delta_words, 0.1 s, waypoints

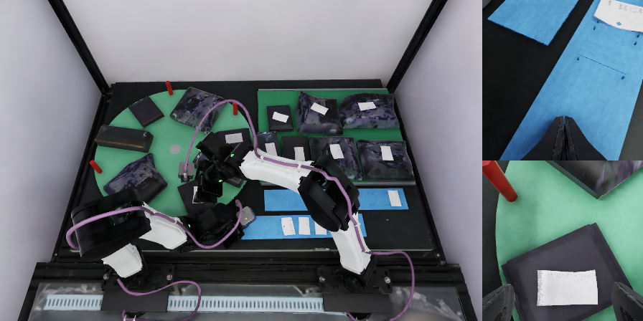R -146 871 413, -60 80 -3, -2 2 100, 69. L -6 949 324, 66 67 34, 46 0 -89, 0. Camera 965, -2 86 51, 100 2 0

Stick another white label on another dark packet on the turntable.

R right 64 up 50 away 13 tipaway 1 tipleft 1 close 3 L left 8 down 10 near 4 tipnear 1 tipleft 2
